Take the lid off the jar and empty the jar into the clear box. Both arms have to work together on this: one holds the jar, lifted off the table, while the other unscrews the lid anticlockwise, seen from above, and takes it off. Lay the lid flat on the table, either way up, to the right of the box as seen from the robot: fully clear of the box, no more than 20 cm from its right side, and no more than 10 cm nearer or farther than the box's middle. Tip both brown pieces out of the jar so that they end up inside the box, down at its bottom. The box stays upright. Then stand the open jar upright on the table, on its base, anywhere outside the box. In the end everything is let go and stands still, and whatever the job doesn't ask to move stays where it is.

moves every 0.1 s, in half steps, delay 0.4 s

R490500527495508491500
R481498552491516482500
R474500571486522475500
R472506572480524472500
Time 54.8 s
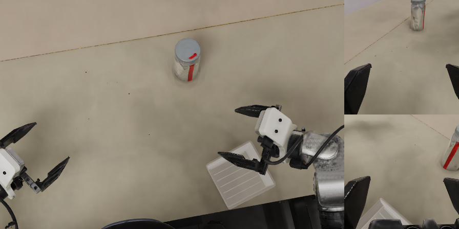C574 R524714304415542531536504593082e567702247 L445717300566526571571511430082e423713224

R481510556481520479500
R485516554480522476495
R484514562480524474495
R484508558484520475500
R489516555484522475500
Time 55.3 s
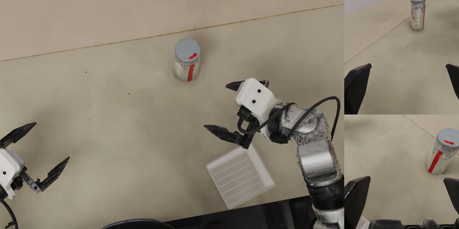C574 R518712317425554537546503589082e565698260 L445717300566526571571511430082e423713224

R491516553485520477500
R487508553487520480500
R495508542491516482500
R499506534492514485500
R497500530496510487500
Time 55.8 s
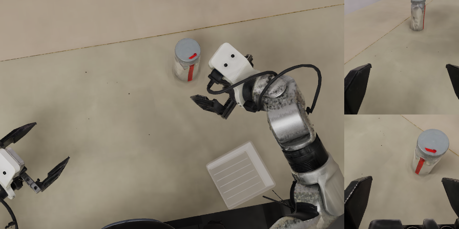C574 R513712329439569540558504581078e557692274 L445717300566526571571511430082e423713224

R496496528498508489500
R496494524497506491500
R496494522499506492500
R495492519499506492500
R493492519499506492500
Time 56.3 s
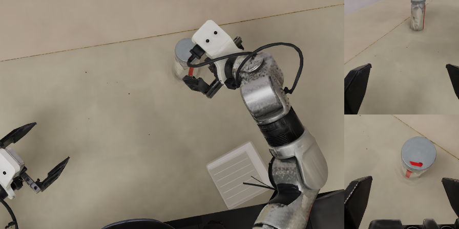C574 R511714337451578540566503575078e548687283 L445717300566526571571511430082e423713224

R495490519501504494500
R498490514
R496490510
R495486505
R493486505
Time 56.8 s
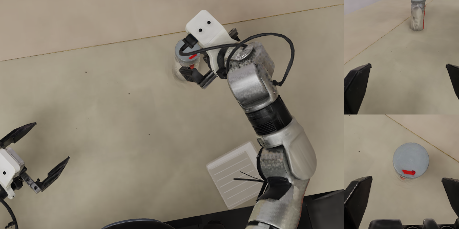C574 R510714341457581540570502572078e544685285 L445717300566526571571511430082e423713224

R495484505
R495484505
R495488503
R498494502
R498496502
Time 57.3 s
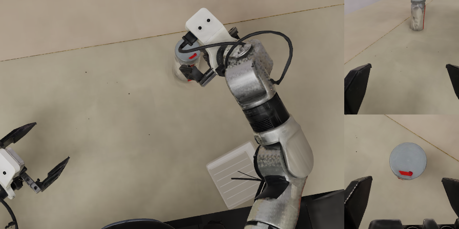C574 R510715342458582540570502571078e543684286 L445717300566526571571511430082e423713224

hold
hold
hold
hold
R495510505
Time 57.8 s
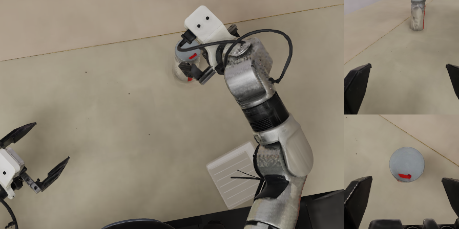C574 R510713342458581541570500571078e542684286 L445717300566526571571511430082e423713224

R490520511
R487526516498502500494
R491528517498504498494
R496524514
R498518512500502498495
R498514512500500500495
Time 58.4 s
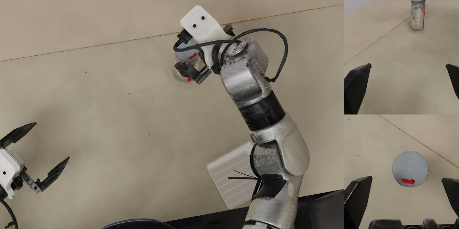C574 R508714343457581540569501572077e541684287 L445717300566526571571511430082e423713224

R496514512
R499510508
R497510506500502498495
R497510506502502498495
R499510506500502498491
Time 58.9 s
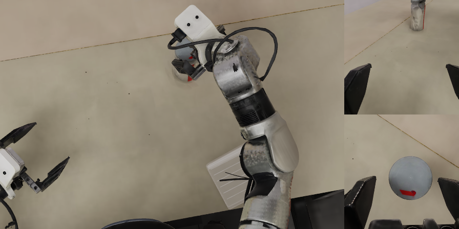C574 R506719346458581540570501571069e537685288 L445717300566526571571511430082e423713224

R501506506500500500493
R502508502498502500460
R502502502500500500460
R500500500500500500460
R500500500500500500460
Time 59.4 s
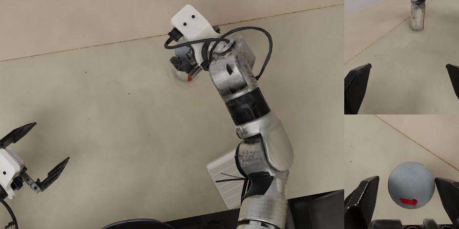C574 R505721347458581541570500571061e536686288 L445717300566526571571511430082e423713224

R500500500500500500460
hold
hold
hold
hold
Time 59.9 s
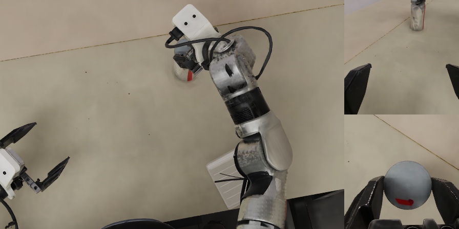C574 R505721347459581541570500571050e535686288 L445717300566526571571511430082e424713224

R493486491500498500490 L518504501503496496500
R485472479500496500490 L536508504505490493500
R472462463500490500490 L552512504508486491500
R463458455502486500490 L558512503508486491500
R454466444502484502490 L568516503508484489500
R450476435502482502490 L578516505508482487500
R465488452500486502490 L558510503508488491500
R464490450500486502490 L558508503509490491500
R459494443500484502490 L562512502510486489500
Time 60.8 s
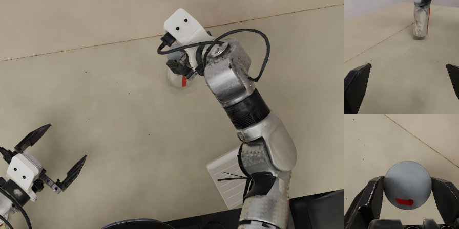C574 R501716341457582538566500575050e537685288 L453719301560518578578508438082e429718221

R462494447502486502490 L561510502508488489500
R465494452502486500490 L555506499507492493500
R469496456502488500490 L547504499507494495500
R467498452498486502490 L545504499507496493500
R474496463500490502490 L537504498505498495500
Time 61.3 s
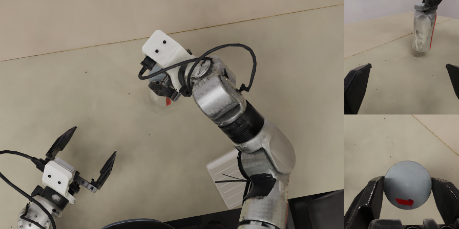C574 R492714330453582533558501582050e537688287 L465722303550509586586503449082e440723218

R478496470500492502490 L533502497505498497500
R482496473500492502490 L531502497503498496500
R484496475500492502490 L531502497503498496500
R487496480500494502490 L529500497
R489496482500494500490 L527500496503500496500
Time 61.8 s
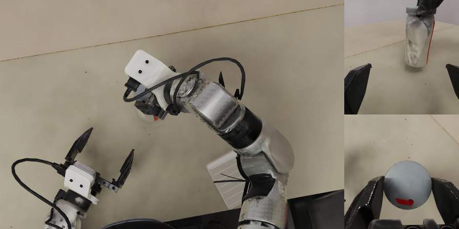C574 R486713322451582530552500586050e537688287 L472724303545503589589502455082e447725217

R487496482 L525498496503500494500
R487496482500494500490 L525498496503500494500
R488498484 L523498496
R493500491 L521498495
R497500493e508496499 L517496497
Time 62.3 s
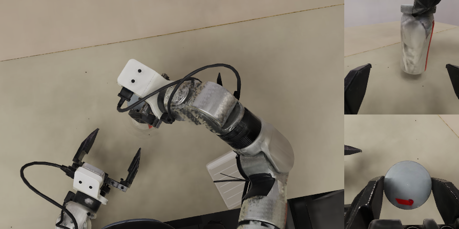C574 R484713318450582528548500588050e536688288 L475725303541502591591501459082e450726217

R498498498 L517494497
R498496498 L515494496
R496498497 L515494496
L513496496
L509496497
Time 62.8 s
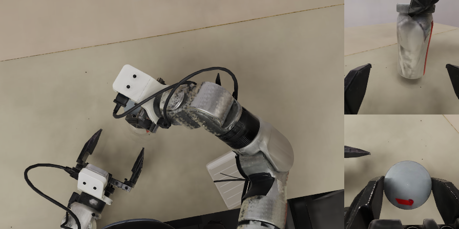C574 R482713316450582527546499589050e536687288 L476725304540501591591501460082e451726216

L504498499
hold
hold
hold
L510504524
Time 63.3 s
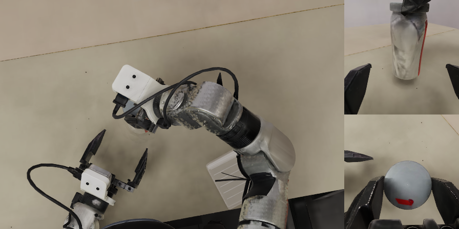C574 R482712316449582527546500589050e537686288 L478725303542500591591500458082e451726217

L520506542
L520510542
L517516535498500502495
L515512533498500502495
L515508533
L512506526
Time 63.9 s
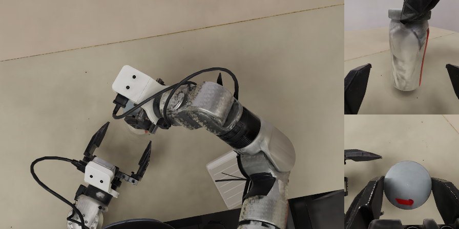C574 R482712315449582526546500589050e537686288 L480724307542498591591500458082e452727221

L511506520498500500490
L509504518500500500491
L509502518500500500494
L509500520
L509498518
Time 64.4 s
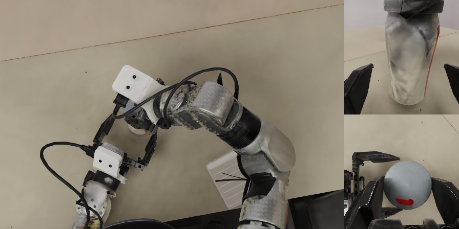C574 R482712315449582526546500589050e537686288 L483726314542499591591500458076e454728227

L508500515
L505500509500500502460
L503498507502500502460
L501496504502502500460
L504494503502502500460
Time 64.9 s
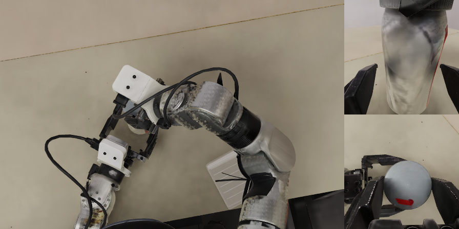C574 R482712315449582526546500589050e537686288 L485727317541500591591499459068e455728230

L504494503502502500460
L504494503502502500460
L504494503
L502496500
L502496500
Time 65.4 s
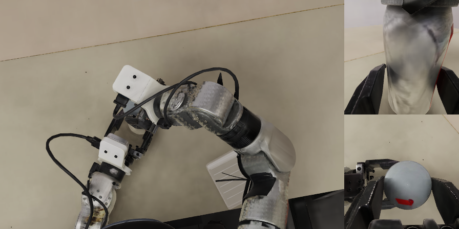C574 R482713315449582526546500589050e537686288 L484727318541500591591500459050e456728231

L502496500
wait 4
R498500500500488500490 L502498498500512500490
R498500500500476500490 L504498499500522500490
R498500498502464500490 L507498497500534498490
R496502497504456501490 L507500497499540496490
R495502495504452501490 L505498495499544496490
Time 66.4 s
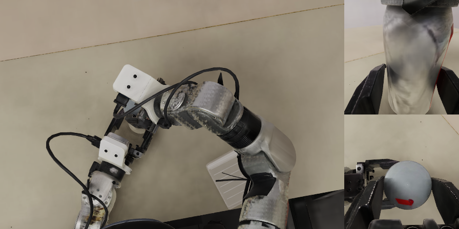C574 R482712316449582527546500589050e537686288 L484727318541500591591501459050e455728232

R495500495502448500490 L505498495499544496490
R495500495500448500490 L503498494499546496490
R494500497500448500490 L503496494499546496490
R494498499502450502490 L503496494499546496490
R496498499502450502490 L503494494501544494490
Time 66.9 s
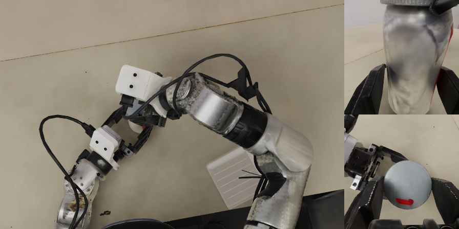C574 R483712315443582512522500598050e541679287 L485727318564501577577502436050e448727238

R494496499504450503490 L503494494501544494490
R494496499504450503490 L501492494501542494490
R498496502504458501490 L499494496501538496490
R499496504504464501490 L498494498499532496490
R501492506504480501490 L498494502499518496490
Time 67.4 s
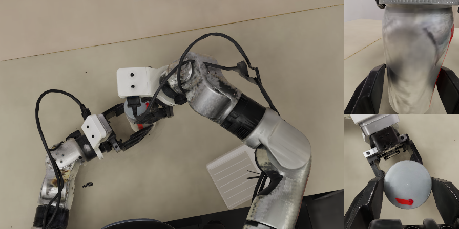C574 R482713314443581489485502599050e540677287 L487728316587502550550501413050e443723248

R501488506502492500490 L497496504499506494490
R501482506 L497494504
R499480508 L495494505
R499482508 L495492507
R499480508e502476498 L495494507
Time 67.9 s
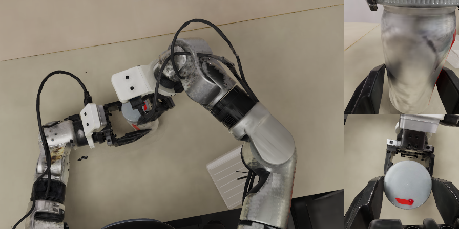C574 R482712313447581474458502591050e535677289 L487727315596502526526500404050e444717258

R501478508e502474498 L495494507
R503484505 L495496507
R505490505 L495498505
R503488507 L495500503
R503488507
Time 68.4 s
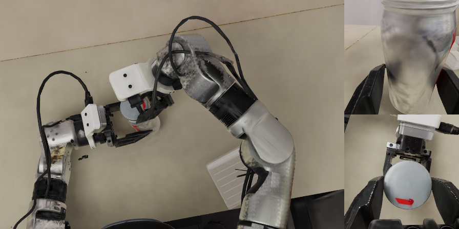C574 R481709313448581474457501590050e534675289 L488727315597500525525500403050e444717259

R503492507
R503492505
R503494505
R503494505
R501494504
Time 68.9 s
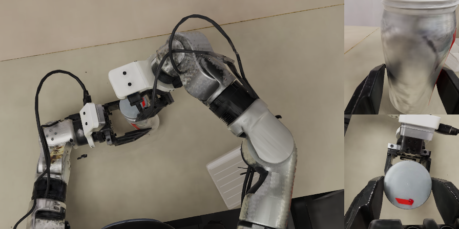C574 R481708314448581474457501590050e534673289 L487726315597499526526500403050e444717259

R502496502
R502498502
hold
hold
hold
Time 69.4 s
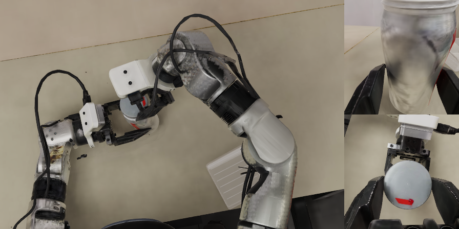C574 R482707314447581475458501591050e535673289 L487726315596499526526500404050e444717259

R529500495500512500490 L506502499505500505490
R558498489500522500490 L512502498513498508490
R551500484500518500490 L515502496513500508490
R545504475498516502490 L519502495516500511490
R552504476500520502490 L523502496516500513490
R568502481500526500490 L523502494518500513490
R561506475500522500490 L527502494522500514490
